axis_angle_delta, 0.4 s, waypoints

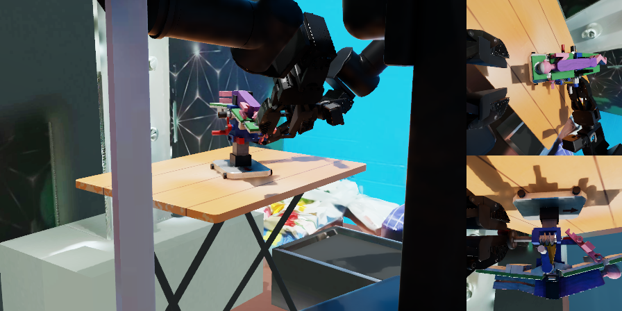R 433 -60 82, 30 92 -26, 9 25 96, 8. L 177 69 131, 64 -29 -71, -42 -91 0, 35. Camera -696 858 311, 78 -60 -20, -61 -79 0

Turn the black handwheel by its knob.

right position: 0.3 0.8 1.1; rotation: 0.67 -0.73 -0.13 0.2; gripper: 0.0
left position: 0.0 0.0 0.0; gripper: 3.6
